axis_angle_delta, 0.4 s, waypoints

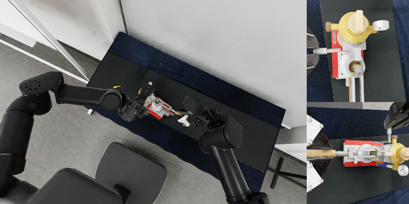R 492 -125 209, 6 40 -91, 99 -12 1, 18. L 435 63 211, 27 -3 -96, -14 -99 -1, 12. Camera 273 -83 1174, 22 12 -97, 45 -89 -1

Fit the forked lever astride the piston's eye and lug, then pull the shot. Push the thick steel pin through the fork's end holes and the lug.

right position: 0.1 0.0 0.0; rotation: -0.40 -0.85 0.36 0.1; gripper: 0.0
left position: 1.1 -0.4 0.0; rotation: 0.06 -0.20 -0.98 2.3; gripper: 0.0
